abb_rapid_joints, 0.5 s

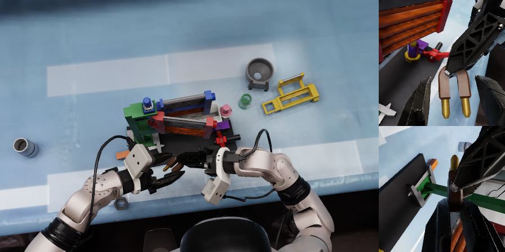R joints -30 -28 21 -14 -36 -38 54, 242 38 140, 20 87 -45, 12 44 89, 12. L joints -17 73 -25 -29 -73 26 -26, 232 57 137, 28 -86 -42, -85 -43 32, 46. Camera 86 37 952, 28 -3 -96, -10 -100 0
T_ROB_R: MoveAbsJ [-29.6,-27.8,20.5,-13.7,-35.9,-37.5,53.6], vmax, fine, tool0;
T_ROB_R: g_MoveTo 11.8;
T_ROB_L: MoveAbsJ [-17.4,73.1,-24.6,-29.0,-72.6,25.6,-26.0], vmax, fine, tool0;
T_ROB_L: g_MoveTo 46.5;

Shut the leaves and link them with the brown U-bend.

T_ROB_R: g_MoveTo 0.0;
T_ROB_L: MoveAbsJ [-10.7,80.1,-19.3,-29.0,-75.0,21.2,-30.9], vmax, fine, tool0;
T_ROB_L: g_MoveTo 47.6;
